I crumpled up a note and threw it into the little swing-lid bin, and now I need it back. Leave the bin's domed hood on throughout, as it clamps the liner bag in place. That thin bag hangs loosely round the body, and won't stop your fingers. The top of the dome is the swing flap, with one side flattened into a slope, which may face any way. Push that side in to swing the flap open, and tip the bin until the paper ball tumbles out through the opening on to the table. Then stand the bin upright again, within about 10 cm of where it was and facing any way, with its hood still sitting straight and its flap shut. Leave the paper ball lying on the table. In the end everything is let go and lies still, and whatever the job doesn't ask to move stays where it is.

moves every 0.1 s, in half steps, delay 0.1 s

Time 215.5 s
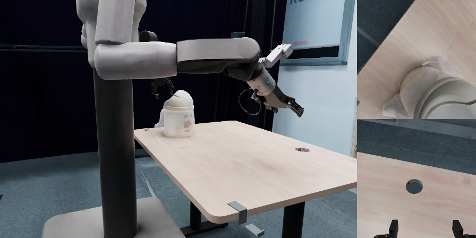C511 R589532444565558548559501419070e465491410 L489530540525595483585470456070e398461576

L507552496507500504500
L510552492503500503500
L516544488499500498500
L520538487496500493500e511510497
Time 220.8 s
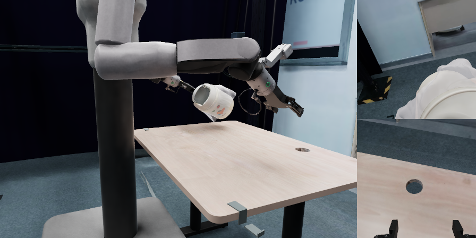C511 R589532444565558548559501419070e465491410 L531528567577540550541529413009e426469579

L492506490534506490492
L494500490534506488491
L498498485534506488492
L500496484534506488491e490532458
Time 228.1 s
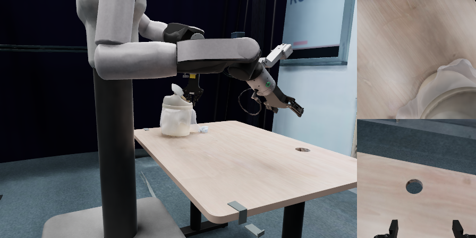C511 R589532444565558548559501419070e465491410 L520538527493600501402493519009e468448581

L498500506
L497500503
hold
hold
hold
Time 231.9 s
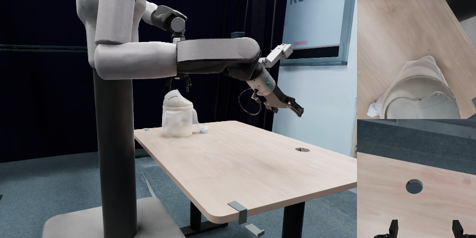C511 R589532444565558548559501419070e465491410 L505522531500600501402500519069e461424591

L500500500
hold
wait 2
L503458505
L502418509
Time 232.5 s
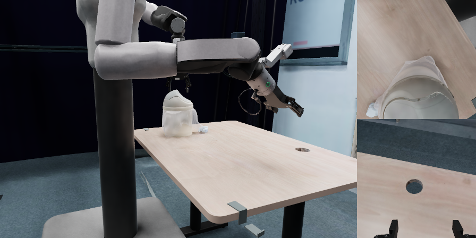C511 R589532444565558548559501419070e465491410 L504522531499600501402499519069e460423592

L513402528
L515408543
L514444533
L510478511e491478502
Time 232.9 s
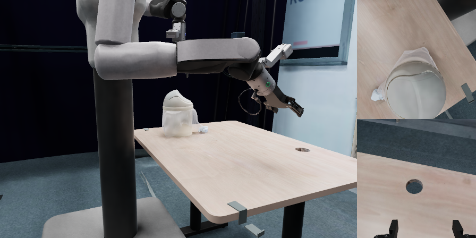C511 R589532444565558548559501419070e465491410 L506504537500600501402500519069e454415594

Le501486498
hold
hold
hold
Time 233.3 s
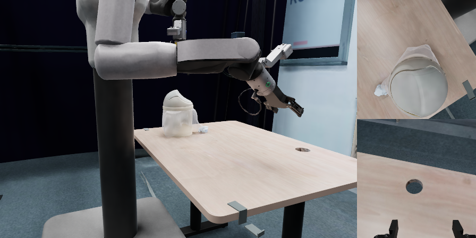C511 R589532444565558548559501419070e465491410 L506504537500600501402500519069e453413594

hold
hold
hold
hold
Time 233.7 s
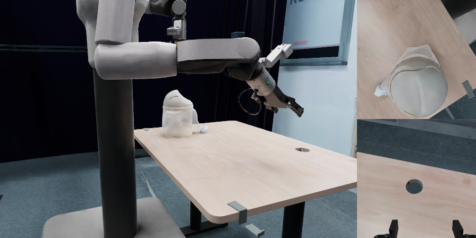C511 R589532444565558548559501419070e465491410 L506504537500600501402500519069e453413594

hold
hold
hold
hold
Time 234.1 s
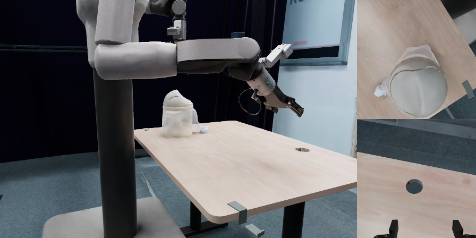C511 R589532444565558548559501419070e465491410 L506504537500600501402500519069e453413594

hold
hold
hold
hold
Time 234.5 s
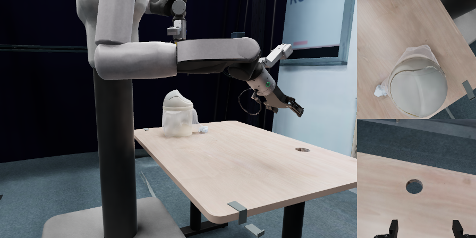C511 R589532444565558548559501419070e465491410 L506504537500600501402500519069e453413594

done
